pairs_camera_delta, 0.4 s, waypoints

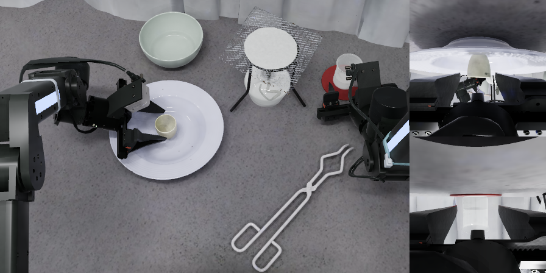R 292 -104 1022, -13 -62 78, -99 15 -4, 69. L -88 -23 968, 88 16 44, -9 -86 51, 61. Camera 877, -4 -49 -87

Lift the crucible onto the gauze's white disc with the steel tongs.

R: position x=-4 y=+20 z=-41 rotation rx=+0.7 ry=-1.1 rz=-2.2 grip=+1 | L: position x=-25 y=-6 z=-25 rotation rx=+0.6 ry=+0.2 rz=+0.9 grip=+1
